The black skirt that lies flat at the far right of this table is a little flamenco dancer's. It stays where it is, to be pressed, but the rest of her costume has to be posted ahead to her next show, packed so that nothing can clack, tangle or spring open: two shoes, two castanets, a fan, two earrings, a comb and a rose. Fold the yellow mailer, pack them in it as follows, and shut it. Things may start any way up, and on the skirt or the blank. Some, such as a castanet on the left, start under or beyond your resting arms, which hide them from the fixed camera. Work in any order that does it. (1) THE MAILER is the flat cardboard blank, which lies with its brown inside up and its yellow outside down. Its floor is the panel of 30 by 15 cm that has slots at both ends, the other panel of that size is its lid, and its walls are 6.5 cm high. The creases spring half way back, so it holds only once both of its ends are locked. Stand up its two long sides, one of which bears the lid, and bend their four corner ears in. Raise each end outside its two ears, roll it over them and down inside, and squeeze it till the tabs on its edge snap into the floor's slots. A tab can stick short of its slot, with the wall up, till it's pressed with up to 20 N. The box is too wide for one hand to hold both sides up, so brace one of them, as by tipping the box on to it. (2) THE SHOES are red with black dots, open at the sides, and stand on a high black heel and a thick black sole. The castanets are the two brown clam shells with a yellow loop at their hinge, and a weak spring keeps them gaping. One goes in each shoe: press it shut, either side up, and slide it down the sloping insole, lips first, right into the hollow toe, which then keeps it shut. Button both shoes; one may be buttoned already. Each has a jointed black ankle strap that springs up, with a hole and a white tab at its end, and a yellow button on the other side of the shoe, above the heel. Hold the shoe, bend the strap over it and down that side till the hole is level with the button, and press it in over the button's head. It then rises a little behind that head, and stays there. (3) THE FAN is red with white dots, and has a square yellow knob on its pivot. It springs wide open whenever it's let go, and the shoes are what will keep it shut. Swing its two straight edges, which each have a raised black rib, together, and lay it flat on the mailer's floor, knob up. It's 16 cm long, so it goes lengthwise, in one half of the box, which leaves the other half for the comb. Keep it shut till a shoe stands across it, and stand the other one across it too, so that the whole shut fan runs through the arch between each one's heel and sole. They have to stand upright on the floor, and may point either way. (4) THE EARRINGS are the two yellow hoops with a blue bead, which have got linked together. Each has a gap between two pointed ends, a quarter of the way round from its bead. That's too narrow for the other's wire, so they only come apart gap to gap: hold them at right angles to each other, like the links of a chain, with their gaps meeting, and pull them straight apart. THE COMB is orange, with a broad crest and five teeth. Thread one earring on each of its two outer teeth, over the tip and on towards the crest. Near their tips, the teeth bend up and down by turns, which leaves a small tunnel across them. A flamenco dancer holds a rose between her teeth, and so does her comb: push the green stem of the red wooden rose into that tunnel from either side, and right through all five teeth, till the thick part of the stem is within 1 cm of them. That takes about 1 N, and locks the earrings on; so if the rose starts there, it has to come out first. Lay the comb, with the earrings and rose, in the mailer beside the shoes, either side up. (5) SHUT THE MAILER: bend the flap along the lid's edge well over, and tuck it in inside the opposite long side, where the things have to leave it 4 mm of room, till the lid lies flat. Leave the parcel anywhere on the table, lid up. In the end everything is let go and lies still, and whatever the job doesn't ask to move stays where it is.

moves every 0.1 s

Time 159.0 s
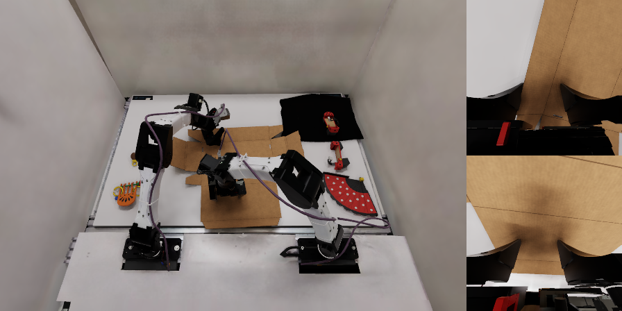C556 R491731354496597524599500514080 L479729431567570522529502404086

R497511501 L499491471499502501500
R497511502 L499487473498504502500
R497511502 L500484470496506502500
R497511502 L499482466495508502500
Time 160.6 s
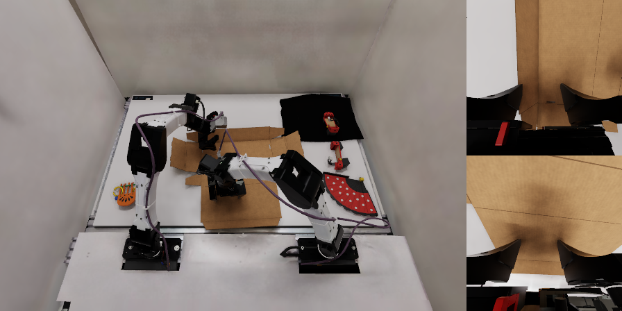C556 R491731354496597524599500514080 L477721421569572511504511401087

R497510502 L500505489489501499485
R497511502 L500508493490501499485
R497511502 L499509494491501499473
R497510502 L499509493491501499483
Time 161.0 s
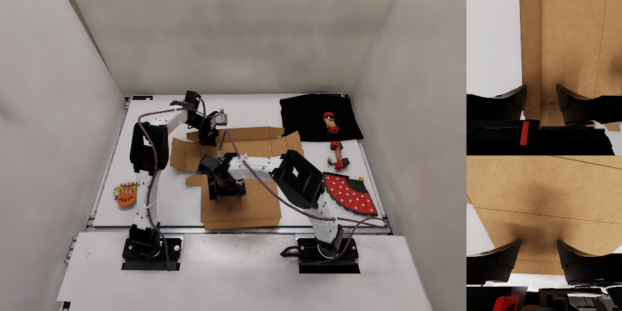C556 R491731354496597524599500514080 L477721424569572510504510401062

R497510502 L498508492491500499488
R497511502 L498509490490500499460
R497510502 L498509492491500500460
R497510502 L497510491490500500466
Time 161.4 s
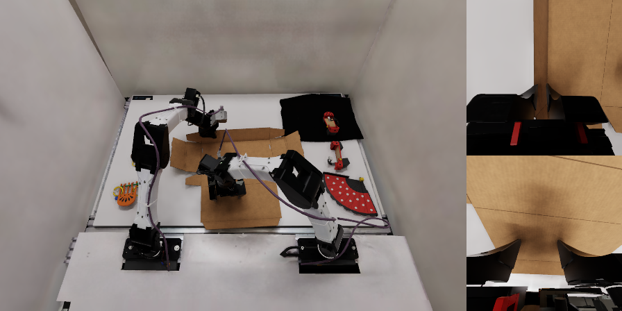C556 R491731354496597524599500514080 L478720427570571511504512401017

R497510502 L498513485488500500491
R497511502 L497512483489500500495
R497511502 L497513483490500501500
R497511502 L497513484491500501500
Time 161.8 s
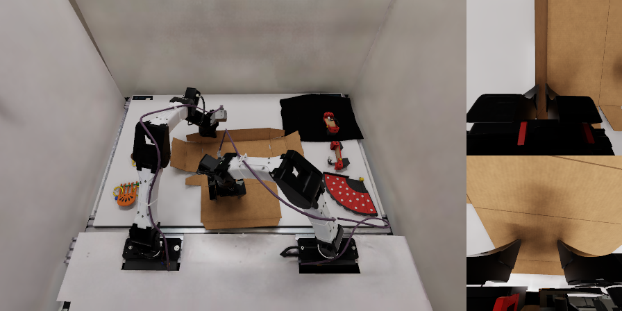C556 R491731354496597524599500514080 L478720427570571509503509400013

R497511502 L497513484491500501500
R497510502 L497513484491500501500
R497510502 L497514484491500501500
R497511502 L497513484491500501500
R497511502 L497513484491500501500
R497510502 L497514484491500501500
R497511502 L497513484491500501500
R497511502 L497514484491500501500
R497511502 L497514484491500501500
R497510502 L500500500500500500500
R497511502
R497511502
R497510502
R497510502 L500501500500500500487
R497511502 L500500500500500500487
R498511502 L499501501501500501490
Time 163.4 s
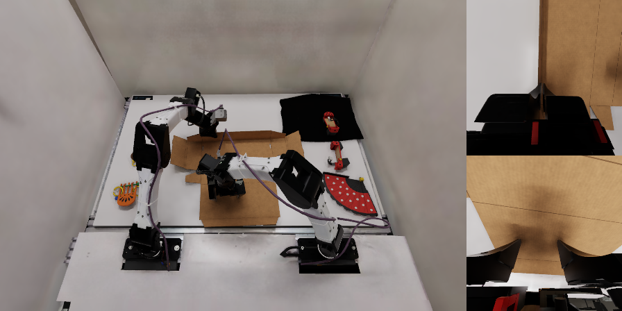C556 R491731355495597525599501514080 L479720425572569506504505400003

R500511500 L496503507504500503500
R500511499 L496503507504500503500
R500511500 L496503507504500503500
R500511499 L496503507504500503498
R500511500 L496503507504500503498
R500511500 L496503507504500503498
R500511500 L496503507504500503498
R500511499 L496503506504500503498
R500511500 L497503506504500502498
R500511500 L497502506503500502498
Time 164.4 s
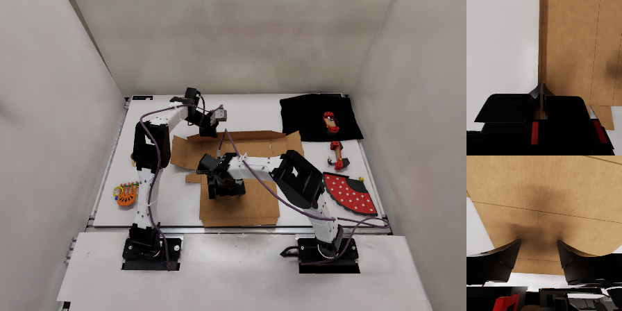C556 R490731355495597525599501514080 L479720425572569506503506400003

R500511499 L497502506503500502498
R500511499 L497502506503500502498
R500511499 L497502506503499502498
R500511499 L497502506503499502498
R500511499 L497502506503499502498
R500511499 L497502506503499502498
R500511499 L497502506503499502498
R500511499 L497502506503499502498
R506497500500501501500 L497502506503499502498
R512484501501503504500 L497502505503500502498
R518471501502504506500 L497502504
R517471500502503505500 L498502501
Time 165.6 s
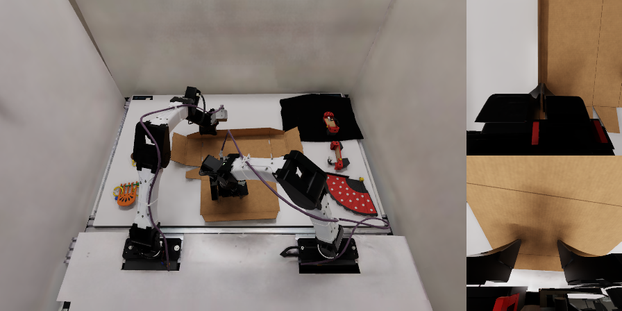C556 R494729354495596526599501514080 L478719430570571512502515401002

R518465505503508507500 L500502492495499499499
R524465506503512507500 L501503486492499498499
R529473505501518505500 L504491475496500498499
R527478505500522503500 L506480464501501499499
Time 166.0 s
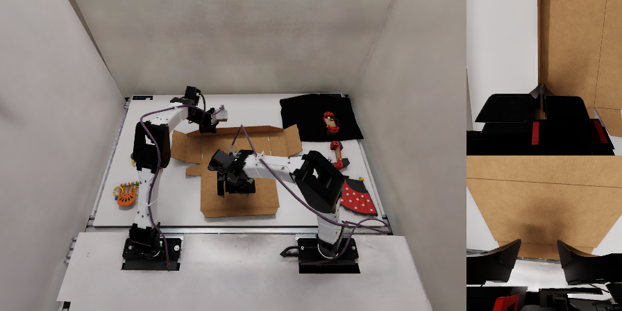C556 R499722355492596529600507504080 L477720431568571517503521402002

R519484505500519502500 L507475461502501499499
R523489503500521500500 L508466462506501499499
R528491502500524499500 L513459468511502498499
R533489504501527498500 L513458470515503497499
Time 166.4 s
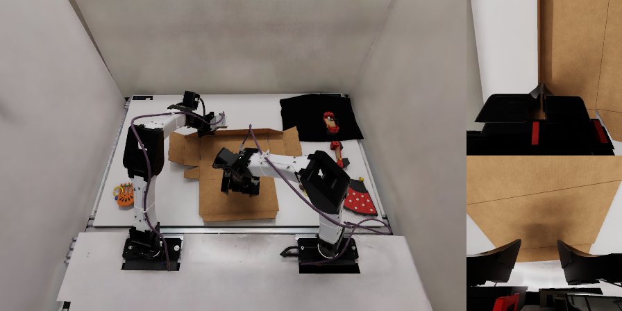C556 R502721354497596528599507489080 L476716426565572525503531405002

R535488505502529498500 L513457474517504496499
R536489505502530498500 L513459479519505495499
R537491504502530497500 L512462482519505495499
R537492504502530497500 L511464484520505495499
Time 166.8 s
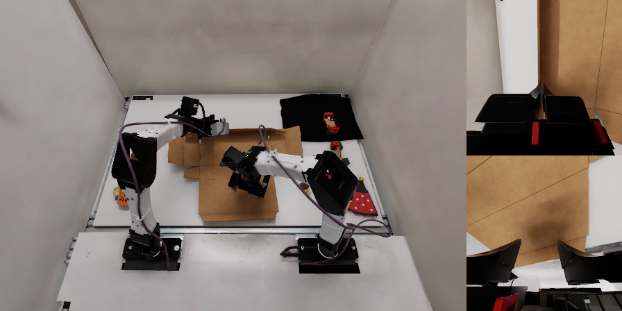C556 R511720355506596528592505462080 L477707421565565540500552415002

R536492504503530497500 L511464486521505495499
R534493503503529496500 L511465488522505495499
R532493503504529496500 L511467490523505496499
R530496505503524496500 L511471491519505496499
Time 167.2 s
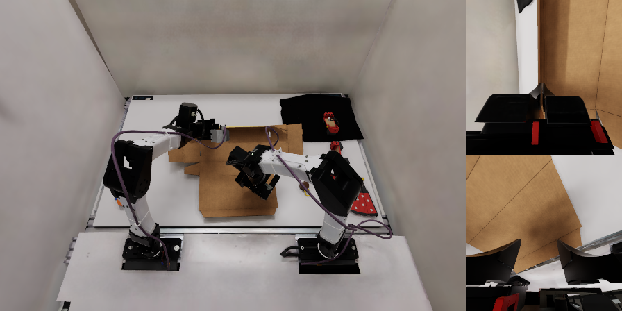C556 R517721356515595527580504440080 L478701420565555553499570429002

R530498506502520496500 L510475492515505496499
R529499507502516496500 L510478492510505496499
R525498507502512497500 L509481490507505495499
R522498505502509497500 L509484487504505496499
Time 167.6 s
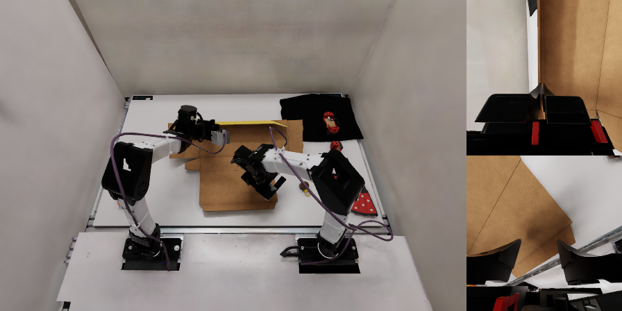C556 R522722358520595525572503430080 L478698422565548559498579438002

R519498505502508498500 L509485485503506496499
R518497505502507498500 L510486485502506496499
R517497506502507498500 L510487484502506496499
R516496506502507498500 L510488484501506496499
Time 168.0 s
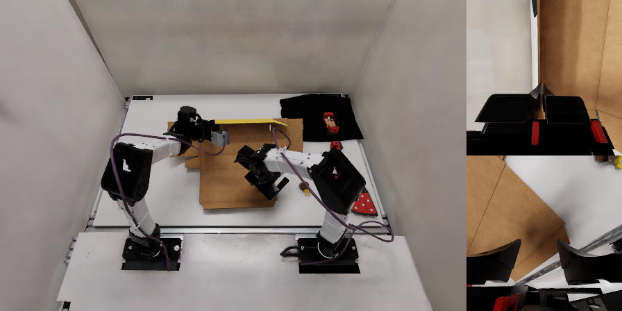C556 R525724358523595522568501427080 L478697423565545561498582443002

R513495505502505499500 L510489483500506496499
R511495503502504499500 L509490484498506496499
R510495502502503498500 L509491484498505496499
R509494502502503499500 L509492483497505495499
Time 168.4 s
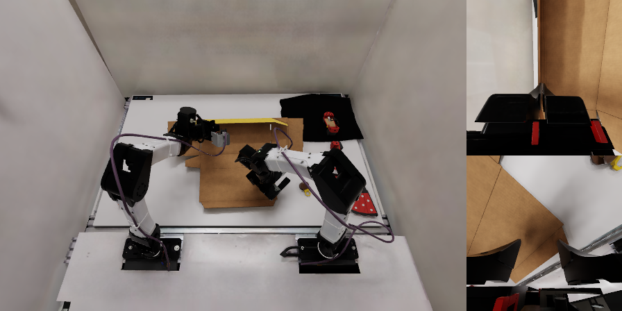C556 R526724359524595522566500425080 L478696423565543562498584445002

R509494503502503499500 L509492483497505495499
R508494503502503499500 L509493483496506496499
R508494503502503499500 L509493483496506496499
R508494503502503499500 L509493483496506496499
R508494503502502499500 L509493483496506496499
R509494503502502499500 L509492483496506496499
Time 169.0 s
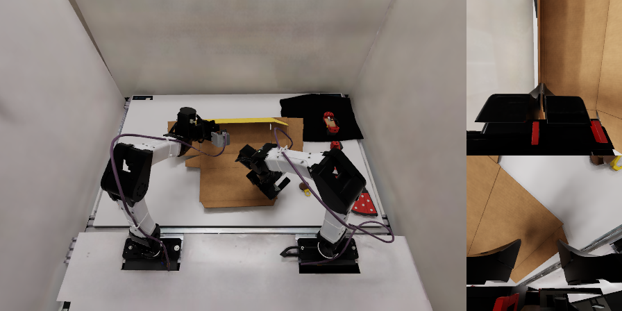C556 R527724359524594522566501425080 L478696423565542563498584446002

R508494502502502499500 L509493483496506496499
R507494501 L509493483496506496499
R506494501 L509493483496506496499
R506494501 L509493483496506496499
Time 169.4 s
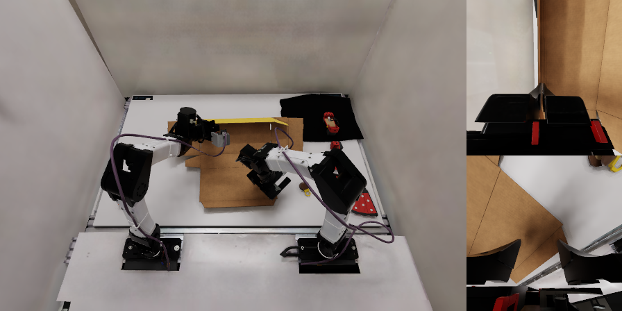C556 R527724359525594522565501424080 L478696423565542563498584446002

R506494501 L509493483496506496499
R505494502 L509494484496506496499
R505494502 L509498486495505496499
R505494502 L507505489494504497499
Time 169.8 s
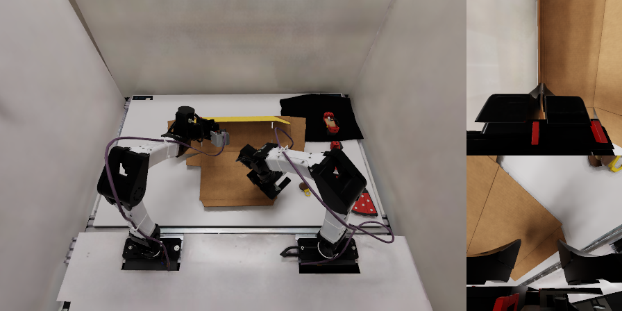C556 R527724359525594522565501424080 L479691421568539562498585448002

R505494502 L506510491493503498499
R505494502 L505511491493503499499
R505494502 L505510492494503499499
R505495502 L505509492494503498499
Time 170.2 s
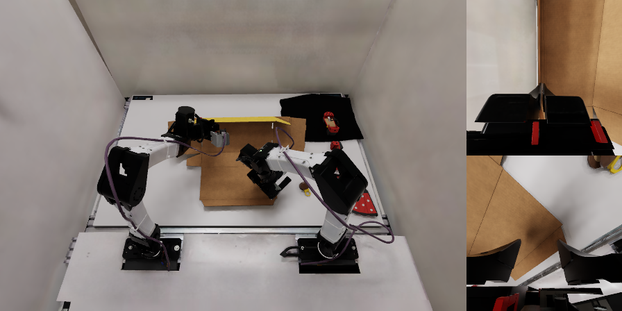C556 R527723360524594523565502424080 L479692421568540562498585447002

R504497500 L505509492494503498499
R504500499 L505509492494503498499
R503501498 L505509492494503498499
R503501497 L505509492494502499499
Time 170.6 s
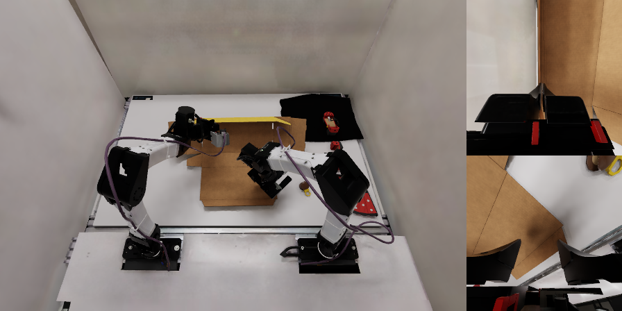C556 R527722360524594524564503424080 L480692420568540561498585447002

R503501498 L504509493495502499499
R503501497 L503509494495502499499
R503501497 L503509494495501499499
R503501498 L503509494495501499499
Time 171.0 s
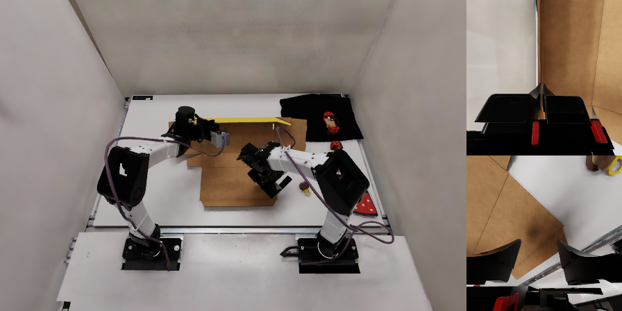C556 R527722360524594524564503424080 L480692420569540561498584446002

R503501498 L502509494495501499499
R503501498 L502509494495501499499
R503501498 L502509494495501499499
R502501498 L502509494495501499499
R502501498 L502509494495501499499
R502501497 L502509495495501499499
R502501497 L502508495496501500499
R502501497 L501506497
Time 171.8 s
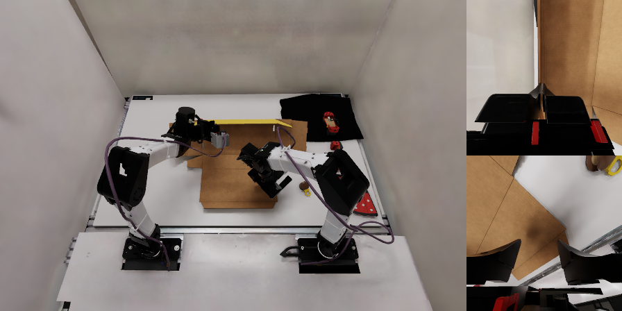C556 R527722360524594524564503424080 L480693419570541559498583444002

R502501498 L501504498
R502501498 L500504499
R502501498 L500503499
R502501498 L500503499
R502501498 L500503499
R501501498 L500503499
R501501498 L500503499
L500503500
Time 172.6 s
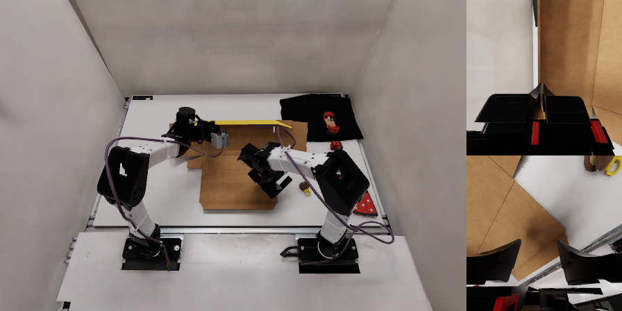C556 R528723360525594524564503424080 L481693419570542558498583444002

L500502500
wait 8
R500505500499500499500
R500509501498500497500
R500514500496500496500
R500518500495500495500
R499517501496500495500
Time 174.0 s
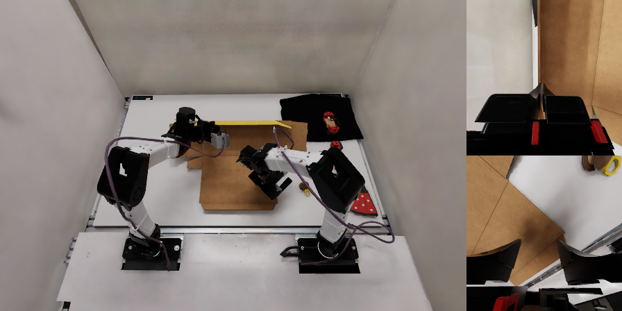C556 R529726359528594521564498423080 L481693419570542558498582443002

R496514503497500497500
R495511505498500498500
R494511506498500498500
R494511506498500498500 L500499489505500500499
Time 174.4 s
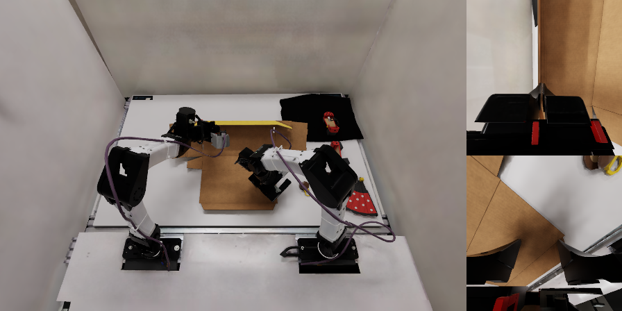C556 R530729359532593517564492423080 L481694419570542558498582443002

R494512505498500498500 L499498478511499500499
R495512504 L499496468516499499499
R496512503 L499492464519499499499
R496512503 L499494465520499499499
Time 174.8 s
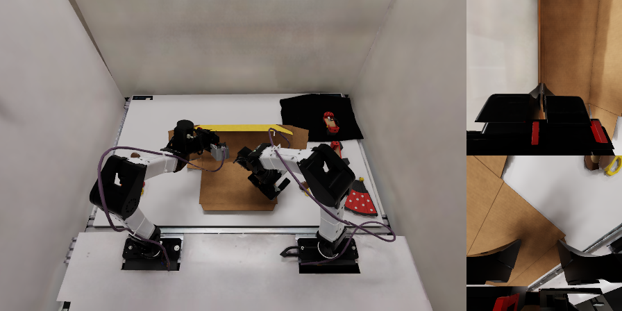C556 R529729359533593516564491424080 L480693411570534563498589454002

R496512503 L499498466520499500499
R496512503 L499500477514499500499
R496512504 L499502478512499500499
R496512504 L499503480511499500499
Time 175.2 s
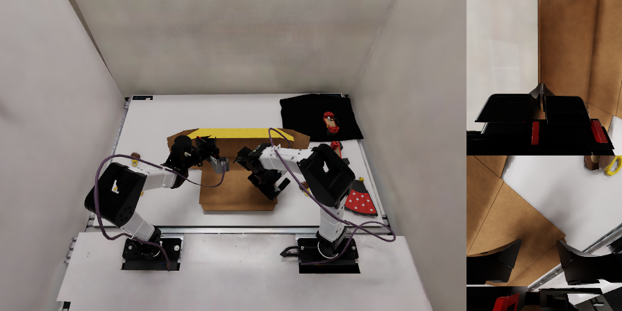C556 R529729359533593516564491424080 L480691401570521568498596472002

R496512503 L499503477512499500499
R496512503 L499503483508499500499
R496512503 L499503486506499500499
R496512503 L499504487505499500499
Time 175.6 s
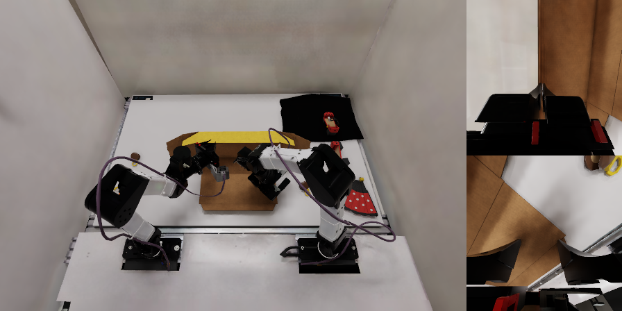C556 R529729359533593516564491424080 L480691397570515570498598481002

R496512503 L499504487505499500499
R496512504 L499504487505499500499
R498512502 L499505489505499500499
R498512502 L499505489505499500499
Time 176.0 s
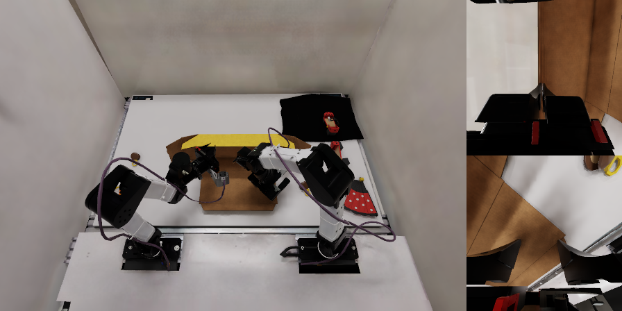C556 R529729359534593516564490424080 L480692393570511571498599487002

R497512502 L499504490505499500499
R497512502 L499504493503499500499
R497512502 L499504496
R497512502 L499503498
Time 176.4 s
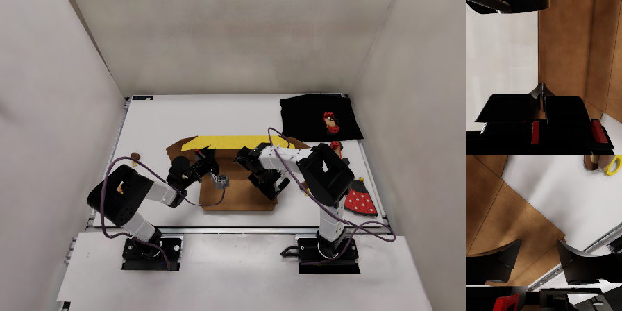C556 R529729359534593516564490424080 L480692391570509571498599490002

R498512502 L499503499
R498512502 L499503499
R498512502 L499503499
R497512502 L499503499
R497512502 L499503499
R497512502 L499503499
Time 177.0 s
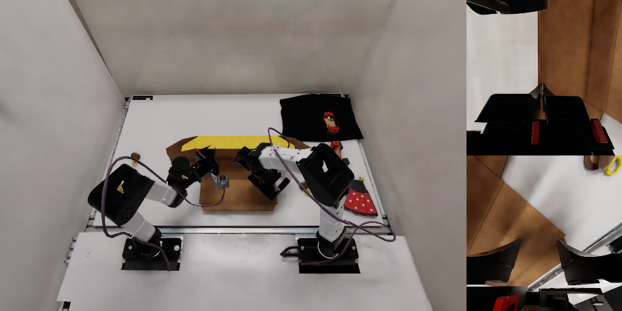C556 R529729359534593516564490424080 L480692391570508571498600491002

R498512502 L499503499
R498512502 L499503500
R498512502 L499503500
R497512502 L499502500
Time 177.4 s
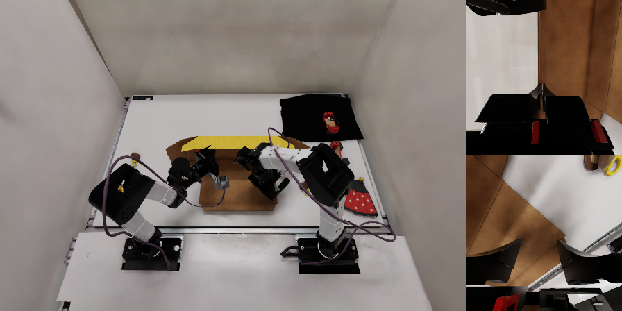C556 R529729359534593516564490424080 L480692391570508571498600491002

R497512502 L499502500
R497512502 L499502500
R498512502 L499503500
R500492503504501505500 L499503500
R502471504509502510500 L499503500
R504467505511496513500 L499502500
R504464509511491515500 L498502501
R505473512511485514500 L498502501
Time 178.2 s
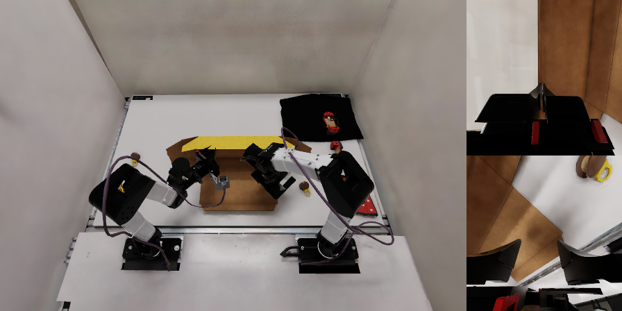C556 R531722359525594524565502424080 L481692390570507571498600491002

R506483511509481511500 L498502501
R505488511509478510493 L498502501
R502486513510477510493 L498502501
R501484515512476510488 L498502501
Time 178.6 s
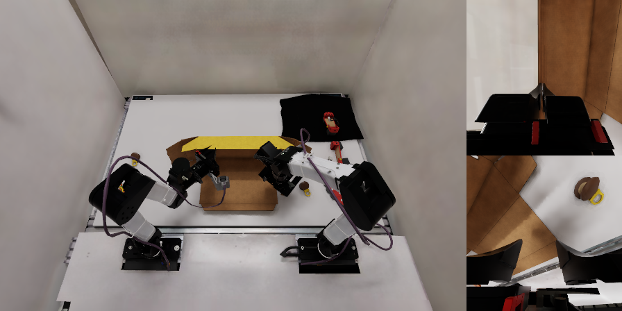C556 R537719361514593535576513436073 L481692390570507571498600491002

R500483515513476509493 L498502501
R500482515515475508488 L498502501
R499482515516475507492 L498502501
R500481516518475505487 L498502501
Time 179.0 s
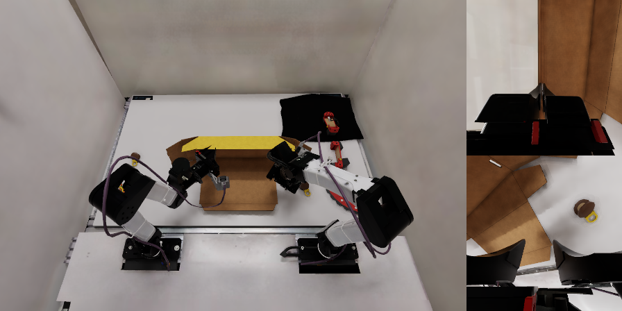C556 R542717363503588546585522453059 L481692390570507571498600491002

R499480517519475504492 L498502501
R499480518521475503487 L499502501
R499479518522475501492 L499502500
R500478518523475500488 L500502500
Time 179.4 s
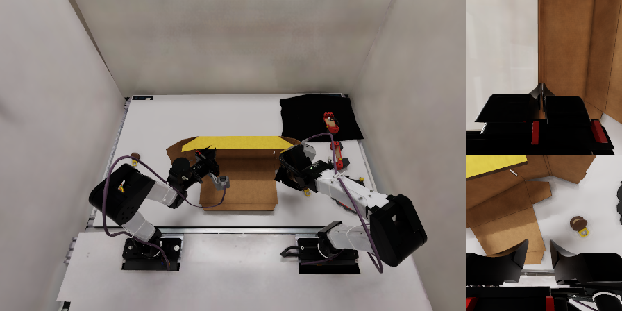C556 R546714365494581559593526473045 L481692390570507571498600491002

R500476519524475498493 L500502500
R500475520525476497488 L500502500
R499475520526476495492 L500502500
R499475520527477494487 L500502500
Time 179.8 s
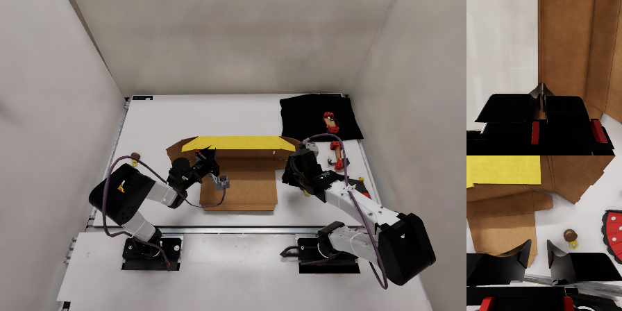C556 R550712367487570570597523494031 L481692390570507571498600491002

R500474520527478493492 L500502500
R501472520528479491487 L499502500
R500470520529479490492 L500502500
R500474517524483491477 L500502500
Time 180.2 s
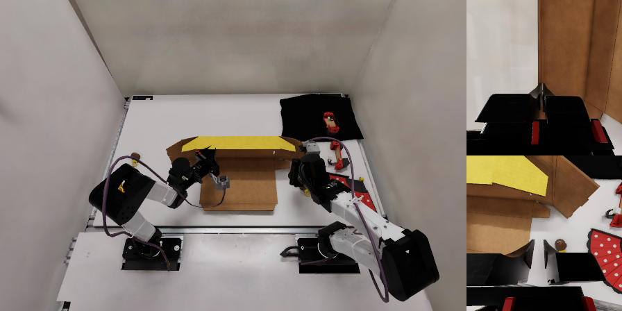C556 R554710369483560578598514510018 L481692390570507571498600491002

R499478515518488493482 L500502500
R498482513513492495490 L500502500
R498485511510494496500 L500502500
R501488509509495496500 L500502500
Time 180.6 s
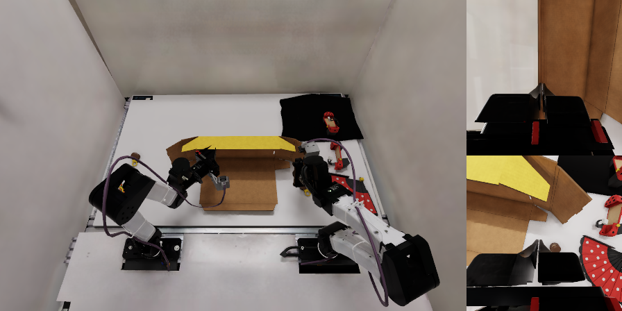C556 R556709370482555582598504519000 L481692390570507571498600491002

R502488509509497497500 L500502500
R501487509509497498500 L500502500
R498485509509497500500 L500502500
R496484510509497501500 L500502500
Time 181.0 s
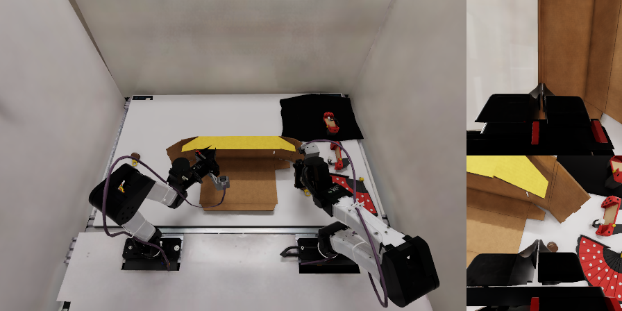C556 R557710370483555582598501519000 L481692390570507571498600491002

R496484510508498502500 L500502500
R495484510508498502500 L500502500
R495484510508498502500 L500502500
R495484510508498502500 L500502500
